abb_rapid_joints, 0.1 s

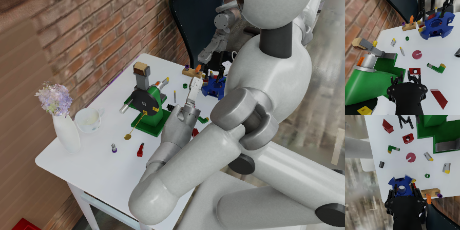R joints 58 91 -81 -124 20 29 57, 261 -282 111, 1 27 -96, 100 -8 -2, 48. L joints -41 38 90 -118 -30 37 16, 322 -65 74, 48 -62 -62, -87 -30 -38, 16. Camera -76 710 983, 32 -60 -73, -88 -47 0
T_ROB_R: MoveAbsJ [58.1,90.7,-81.3,-123.5,20.0,29.3,56.7], vmax, fine, tool0;
T_ROB_R: g_MoveTo 47.8;
T_ROB_L: MoveAbsJ [-40.7,38.4,89.9,-117.7,-30.1,37.0,16.5], vmax, fine, tool0;
T_ROB_L: g_MoveTo 16.0;

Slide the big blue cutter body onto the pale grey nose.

T_ROB_R: MoveAbsJ [56.3,94.2,-83.1,-125.7,17.8,29.5,54.5], vmax, fine, tool0;
T_ROB_R: g_MoveTo 48.8;
T_ROB_L: g_MoveTo 17.3;
